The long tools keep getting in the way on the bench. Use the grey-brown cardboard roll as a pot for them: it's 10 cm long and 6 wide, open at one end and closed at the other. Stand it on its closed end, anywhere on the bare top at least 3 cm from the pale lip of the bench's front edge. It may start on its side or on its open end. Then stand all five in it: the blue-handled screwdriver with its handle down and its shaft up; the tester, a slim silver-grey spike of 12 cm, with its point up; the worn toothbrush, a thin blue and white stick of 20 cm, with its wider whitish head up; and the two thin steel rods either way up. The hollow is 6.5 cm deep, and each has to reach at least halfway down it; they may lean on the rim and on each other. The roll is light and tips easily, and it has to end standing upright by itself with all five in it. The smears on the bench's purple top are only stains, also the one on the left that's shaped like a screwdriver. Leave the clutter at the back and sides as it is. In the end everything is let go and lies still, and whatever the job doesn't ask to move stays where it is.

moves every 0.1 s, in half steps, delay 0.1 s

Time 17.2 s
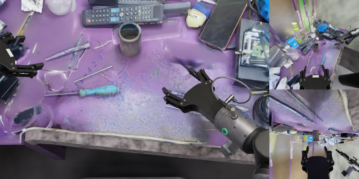C573 R526681312448550569420500440069e623604240 L451668322566565538552498414071e394646219

L564556496497530514500e493482549
L553558491496528516500e494478547
L541560489495526517500e493476545
L532560485497524518500e494476541
L519558484497522518500e494476536
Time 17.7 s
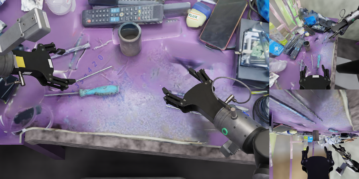C573 R526681312448550569420500440069e623604240 L464682319564574521531500405071e393641229

L509556482495522517500e494476532
L500552485498518516500e494476530
L493548484498516516500e495478524
L489542485497514514500e495480522
L487534488497510512500e497482518
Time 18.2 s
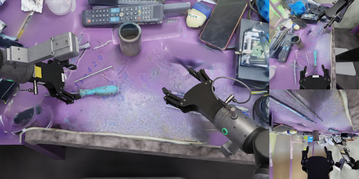C573 R526681312448550569420500440069e623604240 L466697314554584507512501401071e391636237

L486528492498508510500e497486514
L489520495499506508500e498490510
L490510498498504506500e500494506
L496504500e499496502
hold
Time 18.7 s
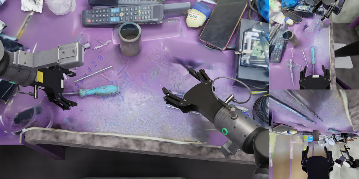C573 R526681312448550569420500440069e623604240 L463701312550587503507499400071e391633239

hold
hold
hold
L506508502503500499475
L507516503503500499475
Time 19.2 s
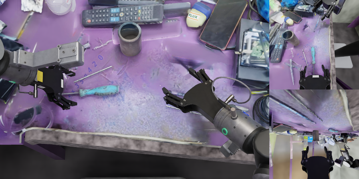C573 R526681312448550569420500440069e623604240 L464701313550587504507501400062e391634240

L507520499498500499485
L507520499
L509518499
L505512498e499490508
L505512498499500502490e496488509
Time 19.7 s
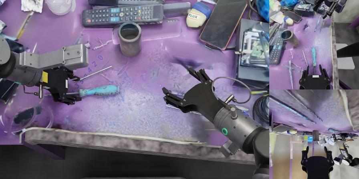C573 R526681312448550569420500440069e623604240 L467705313551586503507500400047e393635241

L499510502501500503490
L502510501500500500494
L504510500
L505512498
L505512498
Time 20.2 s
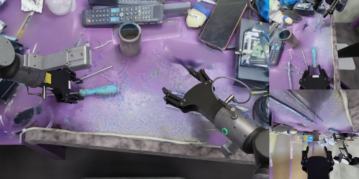C573 R526681312448550569420500440069e623604240 L467707314550586504507500400038e393634242

L503510497
L503510497
L505510498
L506510496
L503508497e498492506
